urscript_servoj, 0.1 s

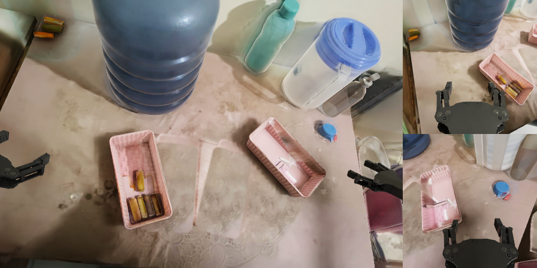R joints -19 28 34 -118 1 50 69, 364 -320 126, 62 48 -62, 52 -85 -13, 72. L joints 75 33 -82 -126 -53 32 -53, 255 438 245, 76 -30 -58, -37 -93 0, 72. Camera 118 219 706, 42 -15 -89, 8 -98 21
servoj([-0.3333, 0.4881, 0.5888, -2.0661, 0.0138, 0.8672, 1.2106]) # right
rq_move(0) # right
servoj([1.3055, 0.5697, -1.4279, -2.1911, -0.9190, 0.5534, -0.9252]) # left
rq_move(0) # left

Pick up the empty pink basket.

servoj([-0.1788, 0.4701, 0.3612, -2.0295, -0.1037, 0.8867, 1.1970]) # right
